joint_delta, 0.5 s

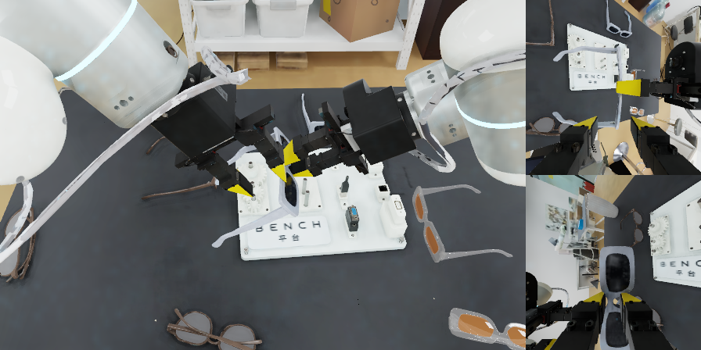R joints 55 -34 -30 113 48 51 -6, 517 -7 233, 0 85 -52, 0 -52 -85, 19. L joints -1 -24 -14 119 23 45 -34, 465 30 263, -1 -55 -83, 3 -83 55, 46. Camera 110 35 685, 65 -1 -76, -1 -100 0

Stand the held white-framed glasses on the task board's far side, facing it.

R500500500500500500500481 L491493496479498487496498
